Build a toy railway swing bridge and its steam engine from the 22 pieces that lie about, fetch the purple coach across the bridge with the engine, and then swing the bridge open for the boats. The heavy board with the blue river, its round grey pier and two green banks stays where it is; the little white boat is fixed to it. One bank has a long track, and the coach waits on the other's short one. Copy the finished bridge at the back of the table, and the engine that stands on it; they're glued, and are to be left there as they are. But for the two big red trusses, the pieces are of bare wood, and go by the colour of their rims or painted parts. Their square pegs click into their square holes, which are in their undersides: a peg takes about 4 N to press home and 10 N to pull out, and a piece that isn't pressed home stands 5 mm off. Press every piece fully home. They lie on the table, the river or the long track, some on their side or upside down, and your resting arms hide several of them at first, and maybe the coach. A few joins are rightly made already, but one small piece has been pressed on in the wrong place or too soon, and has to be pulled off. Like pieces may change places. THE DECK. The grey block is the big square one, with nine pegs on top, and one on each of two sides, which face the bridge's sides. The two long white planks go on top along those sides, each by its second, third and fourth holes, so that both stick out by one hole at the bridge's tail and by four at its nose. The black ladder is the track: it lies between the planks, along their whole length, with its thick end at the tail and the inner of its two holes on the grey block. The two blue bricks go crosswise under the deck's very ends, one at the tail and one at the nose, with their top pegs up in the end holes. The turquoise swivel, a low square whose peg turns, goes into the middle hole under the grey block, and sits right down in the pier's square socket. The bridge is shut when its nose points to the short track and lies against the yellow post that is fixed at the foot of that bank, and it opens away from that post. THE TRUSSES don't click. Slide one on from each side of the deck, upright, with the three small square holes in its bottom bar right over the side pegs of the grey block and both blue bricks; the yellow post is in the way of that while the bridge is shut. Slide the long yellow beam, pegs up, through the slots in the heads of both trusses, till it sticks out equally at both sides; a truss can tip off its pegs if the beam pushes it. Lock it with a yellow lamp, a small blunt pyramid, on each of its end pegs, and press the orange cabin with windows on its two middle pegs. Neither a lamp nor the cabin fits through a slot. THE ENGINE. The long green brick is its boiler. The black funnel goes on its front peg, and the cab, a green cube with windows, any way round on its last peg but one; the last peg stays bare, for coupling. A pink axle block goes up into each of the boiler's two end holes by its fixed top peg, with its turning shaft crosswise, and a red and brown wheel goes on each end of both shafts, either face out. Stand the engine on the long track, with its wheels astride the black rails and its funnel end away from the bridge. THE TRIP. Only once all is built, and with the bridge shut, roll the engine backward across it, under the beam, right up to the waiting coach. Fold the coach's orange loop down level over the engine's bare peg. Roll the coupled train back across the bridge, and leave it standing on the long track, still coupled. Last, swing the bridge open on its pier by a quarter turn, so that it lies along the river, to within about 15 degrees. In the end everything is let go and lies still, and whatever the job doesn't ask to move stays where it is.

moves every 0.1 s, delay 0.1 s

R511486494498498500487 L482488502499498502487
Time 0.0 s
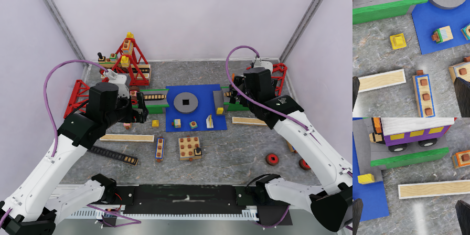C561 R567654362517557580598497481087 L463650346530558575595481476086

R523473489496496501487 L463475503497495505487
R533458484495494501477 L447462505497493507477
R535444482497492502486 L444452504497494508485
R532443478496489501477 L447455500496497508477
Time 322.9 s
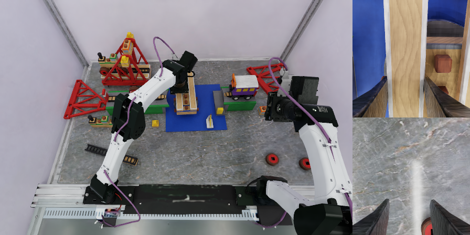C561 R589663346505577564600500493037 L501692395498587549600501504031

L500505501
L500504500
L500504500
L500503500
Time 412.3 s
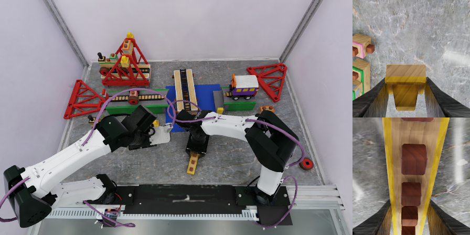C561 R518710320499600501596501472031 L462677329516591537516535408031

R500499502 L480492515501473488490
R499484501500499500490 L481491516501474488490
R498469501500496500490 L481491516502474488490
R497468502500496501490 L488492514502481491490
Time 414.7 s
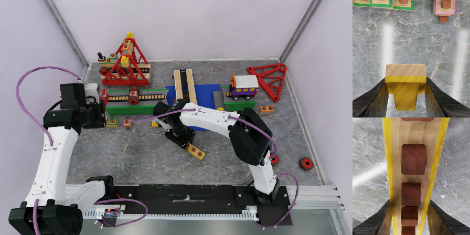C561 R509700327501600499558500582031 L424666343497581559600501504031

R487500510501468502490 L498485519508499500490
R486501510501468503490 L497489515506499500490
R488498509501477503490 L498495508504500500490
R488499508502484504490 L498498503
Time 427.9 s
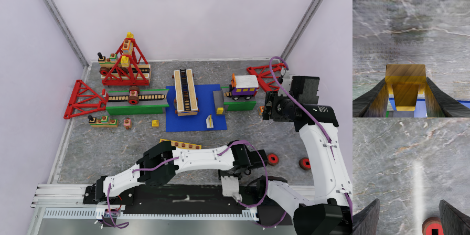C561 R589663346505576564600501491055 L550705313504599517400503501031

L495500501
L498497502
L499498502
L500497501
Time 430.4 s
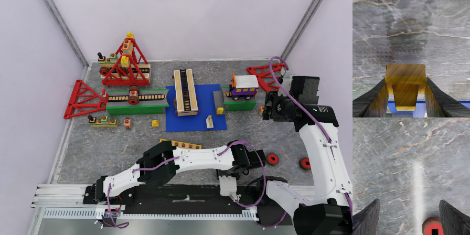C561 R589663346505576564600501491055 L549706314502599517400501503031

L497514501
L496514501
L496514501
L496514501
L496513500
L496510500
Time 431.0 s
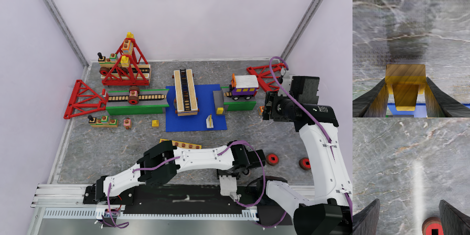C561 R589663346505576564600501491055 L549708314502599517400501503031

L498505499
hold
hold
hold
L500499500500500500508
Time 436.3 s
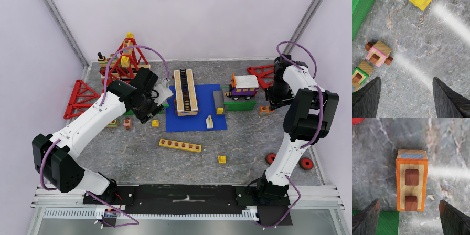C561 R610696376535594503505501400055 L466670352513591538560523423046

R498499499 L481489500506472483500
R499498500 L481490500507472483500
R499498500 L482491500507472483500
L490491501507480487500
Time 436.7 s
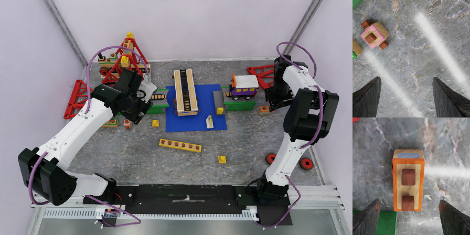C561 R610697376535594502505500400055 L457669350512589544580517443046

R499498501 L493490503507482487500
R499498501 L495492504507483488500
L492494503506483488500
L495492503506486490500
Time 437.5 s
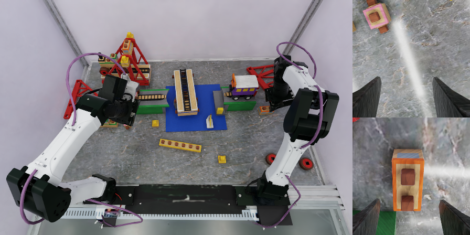C561 R610697376535594502505500400055 L450669347510586550595507468046

L495492504507488491500
L499492505507491493500
L501492506506494494500
L503492508506496495500
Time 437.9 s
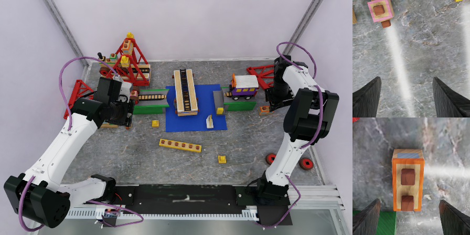C561 R610697376535594502505500400055 L447670346509585552597503477046

L503492508506497496500
L503493508506497496500
L503493508505498497500
L503493507505498497500
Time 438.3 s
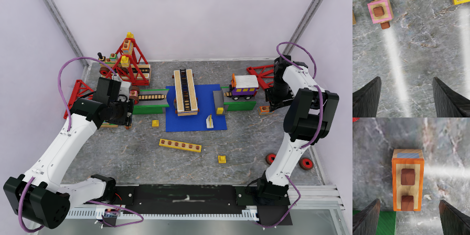C561 R610697376535594502505500400055 L448669347510584553598502479046

L502494505504499498500
L501496503
L501498501
hold
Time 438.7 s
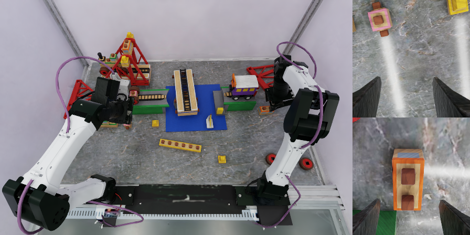C561 R610696376535594502505500400055 L448667348511581557598501480046

L500502499
L499502499
L500502499
L500502499
L500502499
L500502499
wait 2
R500509501
R499516501500499501500
R499521501
R499521500
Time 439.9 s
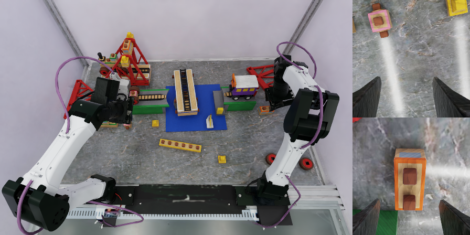C561 R610697376534594503505501400055 L448667348511581557598500480046

R499521500
R499521501
R499523500
R500523499
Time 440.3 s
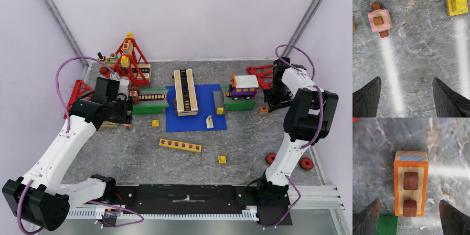C561 R609700376534594504505502400055 L448667348511581557598500480046

R500523499
R500524499
R499524498
R499522498497499501500
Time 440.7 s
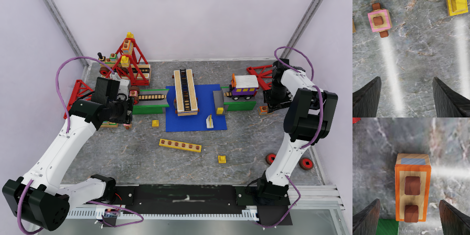C561 R609701377534594505505503400055 L448667348511581557598500480046

R499521497497499501500
R500520497496500501500
R499520496496500501500
R499520496496500500500
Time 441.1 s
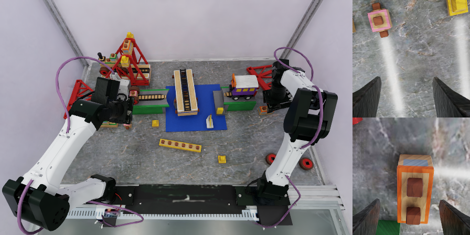C561 R609702377534594506505504400055 L448667348511581557598500480046

R499518496496500500500
R500513497
R501506499
hold
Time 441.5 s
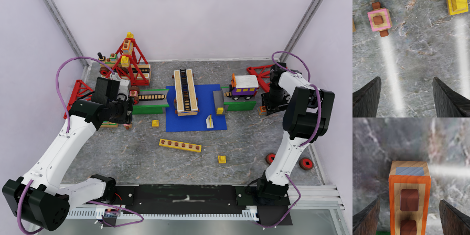C561 R609707376533594502505500400055 L448668348511582557598500480046

R501498501
hold
hold
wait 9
R501499500500500500463
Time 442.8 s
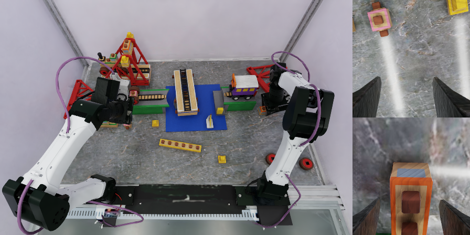C561 R609707376534594502505500400055 L448668348511582557598500480046

R500499500500500500463
R500499500500500500474
R500499501501500500487
R500499501501500500487
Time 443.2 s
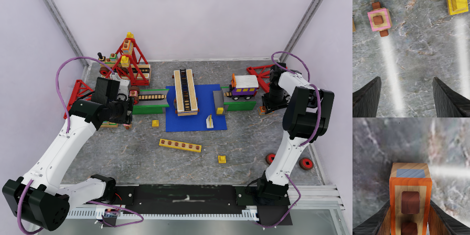C561 R609707376534594502505500400031 L448668348511582557598500480046

R500499501501500500487
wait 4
R500483500
R500467500
R500454500
R500443502
R498441499501499500490
R495444494499498500490
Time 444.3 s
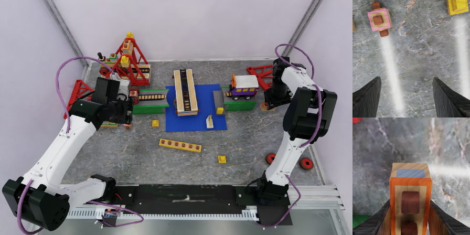C561 R610697377534594503505501400031 L448668348511582557598500480046

R490449489497494501490
R485452486496491502490
R478451484496486502490
R473450484497482503490
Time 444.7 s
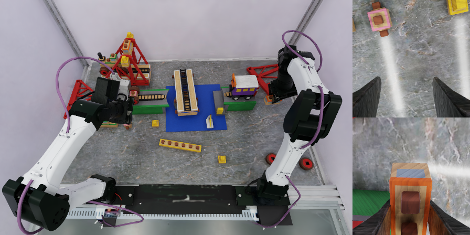C561 R609684377534594503508500400031 L448668348511582557598500480046

R466456482497477504490
R462464480497473505490
R458474480497471505490
R457481481497470506490
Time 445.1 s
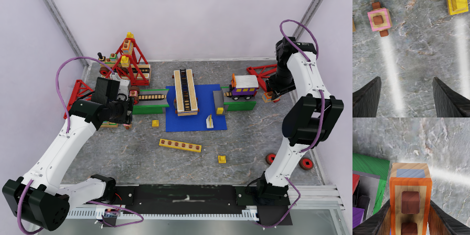C561 R601673373532594508527498404031 L448668348511582557598500480046

R457489480496469506490
R458495480495469506490
R458498481496469505490
R458499482497469505490
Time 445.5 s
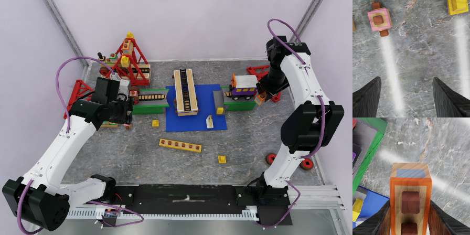C561 R590669368527595513553496415031 L448668348511582557598500480046

R458499484499469505490
R459499487500469506490
R459500488500469506490
R459502489500469506490
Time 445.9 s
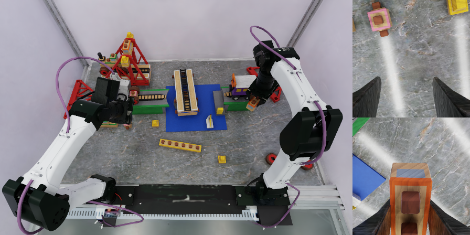C561 R579670363521597515574495433031 L448668348511582557598500480046

R458503489500469506490
R458504488501469506490
R458504488501469506490
R459504488501469506490
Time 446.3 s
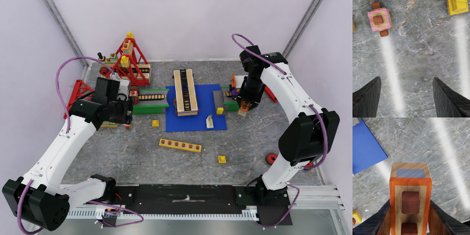C561 R568672358514597518590495457031 L448668348511582557598500480046

R459504489502469506490
R458505489502469506490
R458506488502469506490
R457506488502469506490
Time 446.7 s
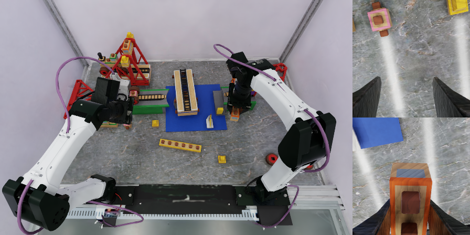C561 R558674354507598520599497484031 L448668348511582557598500480046

R458507488502469506490
R458507488502469506490
R458507488502469506490
R458507488502469506490
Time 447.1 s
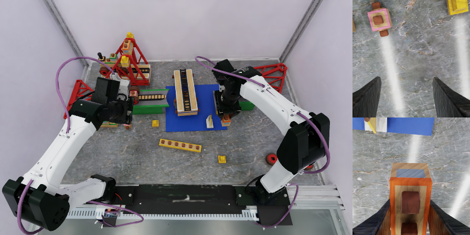C561 R547677350500598521599498513031 L448668348511582557598500480046

R458507488502469507490
R457508487502469507490
R457510487501469507490
R457511486501469506490
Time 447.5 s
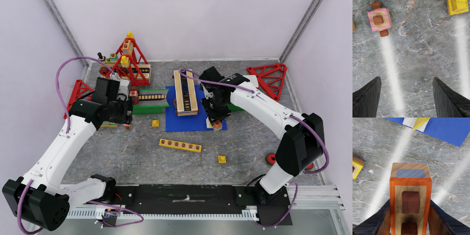C561 R537680346492597521592499540031 L448668348511582557598500480046

R457512486501469506490
R457515486501469506490
R456518486500469505490
R456520486500469505490
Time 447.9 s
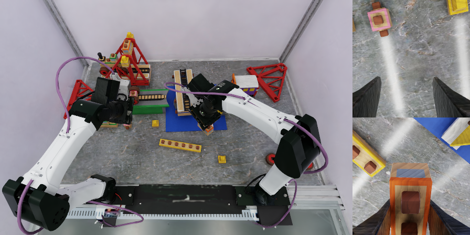C561 R527681342483596520577500563031 L448668348511582557598500480046

R456521485500469505490
R456520484500468505490
R456520484500468505490
R456520484500468506490
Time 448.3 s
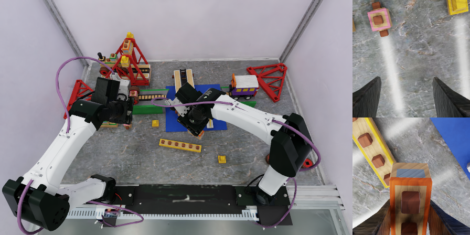C561 R517685337477596517557499582031 L448668348511582557598500480046

R466516489499476505490
R468514490499479506490
R470514491499481506490
R469514490499480506490
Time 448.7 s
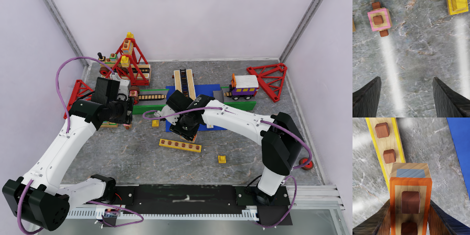C561 R509689335473596512538499592031 L448668348511582557598500480046

R471513490499483505490
R477513491498487505490
R481513494498490505490
R483513495498492505490
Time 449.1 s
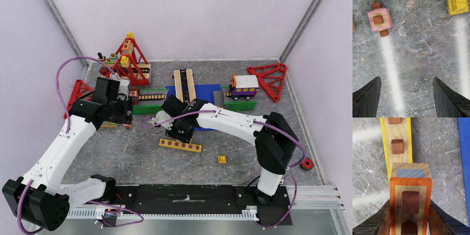C561 R505692333471595510526498596031 L448668348511582557598500480046

R485516494497493504490
R487519492497493503490
R487519491496493503490
R487517491496494503490
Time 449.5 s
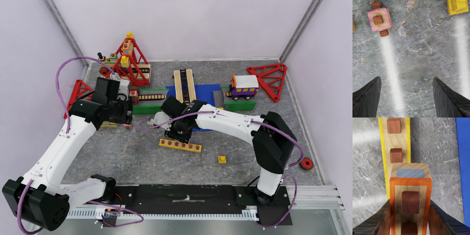C561 R503694334470595510524497597031 L448668348511582557598500480046

R487513492496494504490
R489511492497495504490
R490509492496495504490
R490508492496495503490
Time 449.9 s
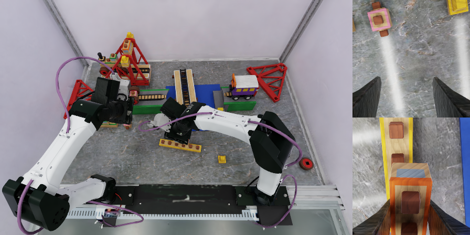C561 R503696333469595510522497597031 L448668348511582557598500480046

R489506492496496503490
R489506492497496503490
R491505493497496503490
R493504495498497502490
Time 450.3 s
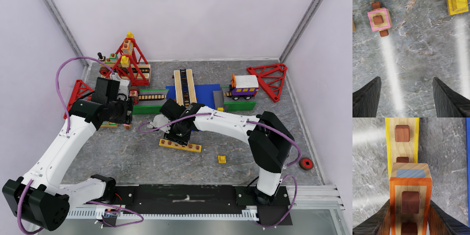C561 R502697332468594508520499598031 L448668348511582557598500480046

R497502498
R500502499
hold
hold
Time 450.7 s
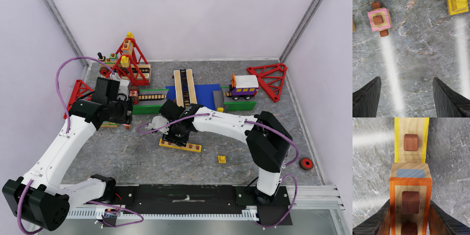C561 R500698331466594506518501598031 L448668348511582557598500480046

hold
R503502501500501500490
R504504502499502501490
R504506502
R503505503
R501503503
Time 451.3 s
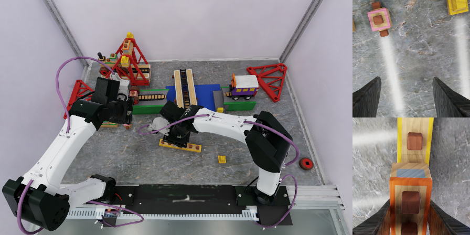C561 R501700331466594505518502598031 L448668348511582557598500480046

R500502504
R501503504
R501504504
R501504504
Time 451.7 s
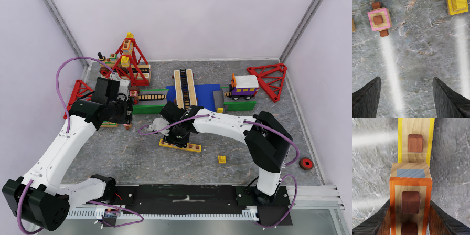C561 R500700331466594505518502598031 L448668348511582557598500480046

R501504504
R501504503
R501504503
R502504503
R502504503
R502504503
R502504503
R500498502
R499493502500500500490
R500489503500501500490
R501485504
R502485505500502500490
R502486506
R502490506
R502493506
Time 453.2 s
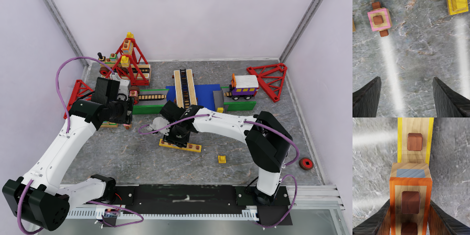C561 R501699331466594505518502598031 L448668348511582557598500480046

R501493505
R500493504
R500493504
R500493504
R500493504
R500493504
R500493504
R500493503
R499493502
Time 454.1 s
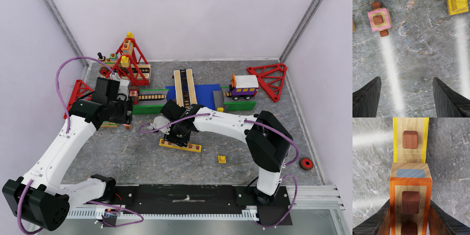C561 R501699332466594505519502598031 L448668348511582557598500480046

R499494501
R500496500
R500497500
R500498500
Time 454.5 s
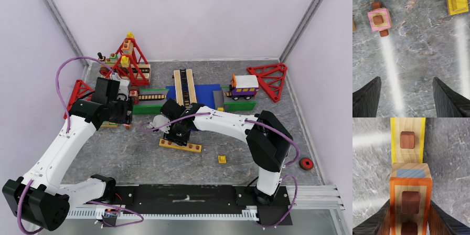C561 R501698332466594505519502598031 L448668348511582557598500480046

R500498500
R500498500
R500498501
R500498501
R500498501
R499498500
R499498500
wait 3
